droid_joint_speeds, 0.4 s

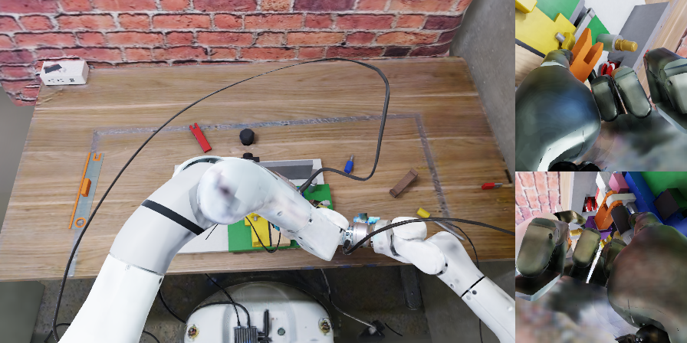R joints -69 -63 -11 -121 -108 26 -32, 426 -119 87, 49 24 -84, 1 -96 -27, 17, tips 43 -147 237, 44 -173 238, 32 -140 150, 53 -143 142, 67 -149 120. L joints -53 -25 134 -93 -87 77 24, 463 -17 99, 1 41 -91, 100 5 4, 26, tips -6 149 237, -7 190 237, 4 149 142, 22 154 132, 41 162 118. Camera 0 22 1123, 48 -2 -88, -5 -100 0

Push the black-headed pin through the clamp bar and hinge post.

[0.01, 0.01, -0.01, 0.00, -0.01, 0.00, 0.00, 1.00, 0.000, 0.000, 0.000, 0.000, 0.000, 0.000, 0.000, 0.000, 0.000, 0.000, 0.000, 0.000, 0.000, 0.000, 0.000, 0.00, 0.00, 0.00, 0.00, 0.00, 0.00, 0.00, 1.00, 0.000, 0.000, 0.000, 0.000, 0.000, 0.000, 0.000, 0.000, 0.000, 0.000, 0.000, 0.000, 0.000, 0.000, 0.000]
